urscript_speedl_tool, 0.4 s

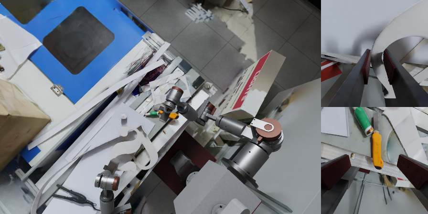R 43 1140 142, -1 100 0, 42 1 91, 79. L -302 1177 -224, 0 100 0, 43 0 90, 21. Camera 1271, 0 99 16, 100 0 0

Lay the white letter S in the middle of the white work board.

speedl(in_tool([-0.003, 0.004, 0.079, 0.00, 0.00, 0.01]), a=5) # right
rq_move(18) # right
speedl(in_tool([-0.021, -0.205, 0.004, 0.00, 0.02, -0.80]), a=5) # left
rq_move(255) # left
